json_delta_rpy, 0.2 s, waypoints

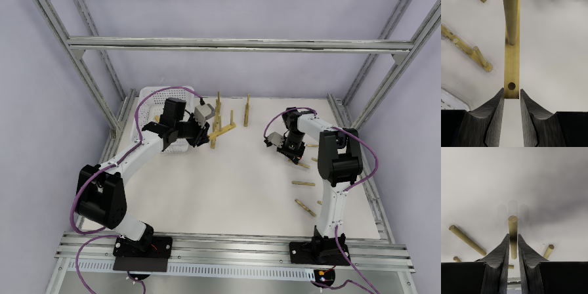R 364 -271 31, -4 -1 -100, 93 -37 -4, 8. L 360 101 191, 47 -67 -57, -81 -58 2, 17. Camera -181 15 928, 56 3 -83, 4 -100 -1

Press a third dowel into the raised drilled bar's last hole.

{"right": {"position": {"x": 0.8, "y": 14.8, "z": 56.8}, "rotation": {"roll": 8.3, "pitch": -3.6, "yaw": -2.2}, "grip": 0.00}, "left": {"position": {"x": 0.1, "y": 1.6, "z": 1.6}, "rotation": {"roll": 0.1, "pitch": -1.0, "yaw": -0.2}, "grip": 0.00}}
